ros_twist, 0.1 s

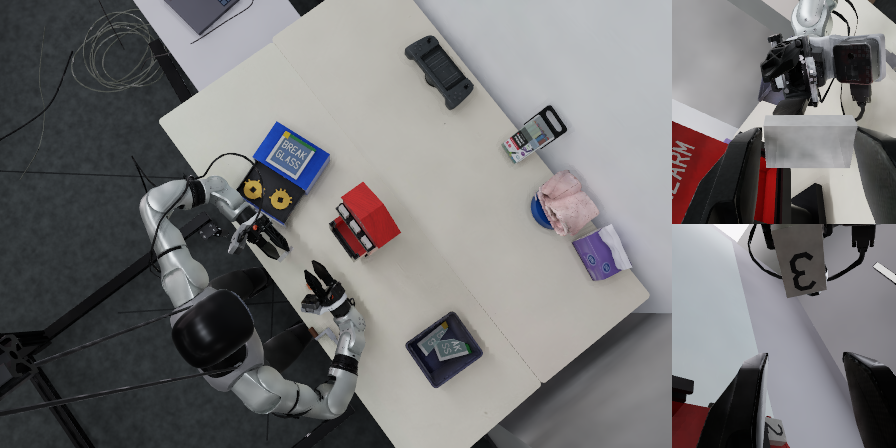R 239 8 175, 0 95 32, -65 -24 72, 34. L 204 84 176, 14 -98 -12, -59 2 -81, 43. Camera 229 -99 1504, 9 12 -99, 80 -60 0

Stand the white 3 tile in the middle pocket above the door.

right_twist: {linear: {x: -0.028, y: 0.036, z: 0.002}, angular: {x: -0.50, y: -0.39, z: 0.36}}
right_gripper: {position: 0.035}
left_twist: {linear: {x: 0.000, y: 0.000, z: 0.000}, angular: {x: 0.00, y: 0.00, z: 0.00}}
left_gripper: {position: 0.030}
